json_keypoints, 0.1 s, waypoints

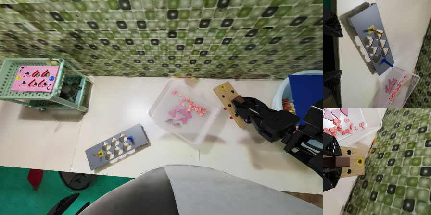R 298 -202 162, 71 40 -58, 49 -87 0, 18. L -72 337 137, 66 -41 -63, -19 -90 39, 60. Camera 144 44 607, 26 8 -96, 6 -100 -6
{"right": {"points": [212.5, -250.6, 230.9, 288.4, -185.8, 161.6, 307.3, -218.9, 161.8]}, "left": {"points": [-150.6, 386.0, 212.7, -79.1, 301.1, 152.2, -64.2, 373.2, 121.3]}}

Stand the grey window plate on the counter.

{"right": {"points": [212.6, -252.6, 229.7, 292.9, -194.0, 161.6, 302.9, -211.3, 161.5]}, "left": {"points": [-158.9, 391.0, 215.4, -86.8, 307.0, 154.1, -73.1, 379.8, 123.0]}}
